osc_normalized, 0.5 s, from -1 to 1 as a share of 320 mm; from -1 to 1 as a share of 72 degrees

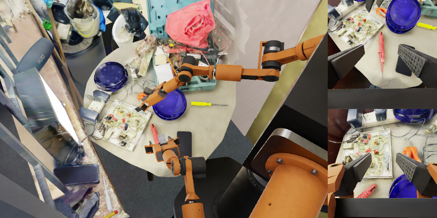R 596 -69 82, 54 24 -81, 21 -97 -15, 55. L 403 41 124, 50 -40 -77, -62 -79 1, 70. Camera 97 430 1202, 31 -42 -86, -81 -59 0

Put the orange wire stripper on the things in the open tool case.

[0.130, -0.182, -0.082, -0.102, -0.026, 0.074, -0.53, 0.000, 0.000, 0.000, 0.000, 0.000, 0.000, -1.00]
